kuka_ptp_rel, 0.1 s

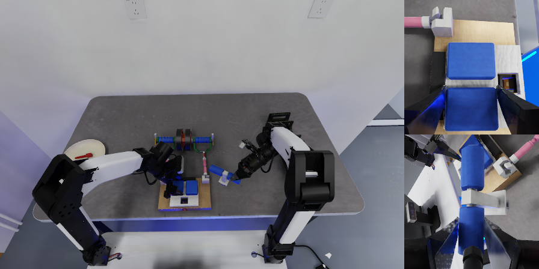R joints 2 98 70 -85 -47 -60, 227 -175 143, -29 73 -62, 62 -34 -70, 28. L joints -36 98 58 -32 27 47, 235 29 59, -7 -53 -85, -100 -1 9, 62. Camera -126 -53 815, 64 -1 -76, -1 -100 0

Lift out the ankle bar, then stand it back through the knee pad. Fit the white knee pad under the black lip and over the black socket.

R: GRIP(0.0)
L: PTP_REL {A1 -0.55, A2 -0.83, A3 -1.54, A4 1.98, A5 -0.95, A6 -0.36}
L: GRIP(20.8)
